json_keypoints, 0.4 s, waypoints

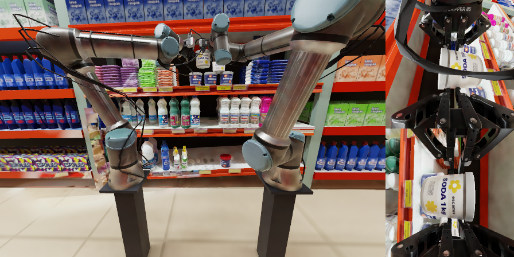R 446 -80 506, 98 3 -21, 21 1 98, 16. L 451 37 507, 86 -48 -18, -21 0 -98, 15. Camera -559 14 277, 97 4 -25, 4 -100 -2
{"right": {"points": [329.3, -83.3, 531.3, 442.7, -79.9, 488.3, 450.3, -79.7, 523.1]}, "left": {"points": [347.9, 94.3, 529.0, 447.4, 36.8, 490.2, 454.7, 36.9, 524.3]}}

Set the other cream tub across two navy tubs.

{"right": {"points": [354.4, -84.4, 531.4, 467.7, -79.0, 488.6, 475.2, -78.8, 522.8]}, "left": {"points": [373.4, 90.7, 529.2, 472.5, 32.7, 489.9, 479.9, 32.8, 524.6]}}
